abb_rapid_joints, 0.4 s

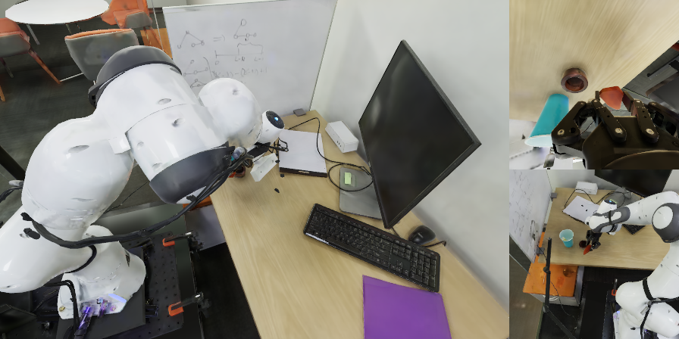R joints -27 40 52 -128 -11 140 -96, 404 292 82, -34 28 -90, -80 -59 11, 49. Camera 265 -341 821, 24 62 -74, 95 -31 4
MoveAbsJ [-27.5,39.7,52.2,-127.9,-10.6,139.8,-96.1], vmax, fine, tool0;
g_MoveTo 49.3;

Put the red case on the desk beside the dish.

MoveAbsJ [-30.4,47.2,50.4,-119.3,-13.6,135.5,-107.5], vmax, fine, tool0;
g_MoveTo 9.8;
